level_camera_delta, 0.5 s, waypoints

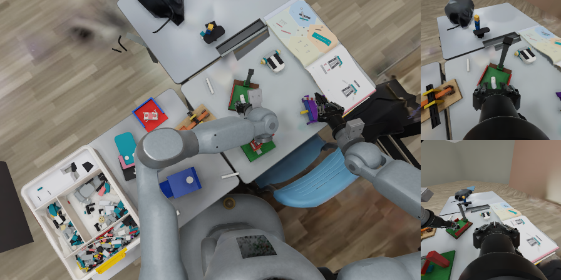R 385 1007 313, -23 50 83, 96 0 27, 5. L 135 1133 327, -9 87 49, 98 0 18, 45. Camera 1165, 0 99 15, 100 0 0

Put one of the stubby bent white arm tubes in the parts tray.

R499501507500500500498 L499500500500502500456
